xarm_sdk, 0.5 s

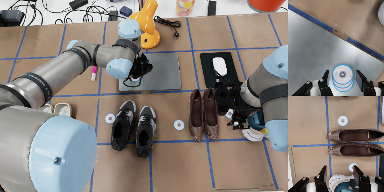R 356 -273 201, 0 0 -100, 100 -3 0, 57. L 625 60 39, 0 0 -100, -48 88 1, 57. Camera 161 -1 815, 42 3 -91, -2 -100 -4
right.set_servo_cartesian([356.4, -273.0, 201.4, -180.0, 0.1, 88.0])
right.set_gripper_position(555)
left.set_servo_cartesian([625.2, 59.6, 38.7, 179.6, -0.1, -151.1])
left.set_gripper_position(551)

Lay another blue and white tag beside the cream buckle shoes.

right.set_servo_cartesian([356.6, -272.8, 201.3, -180.0, 0.1, 88.0])
right.set_gripper_position(552)
left.set_servo_cartesian([623.5, 59.8, 27.6, 179.6, -0.1, -151.0])
left.set_gripper_position(552)
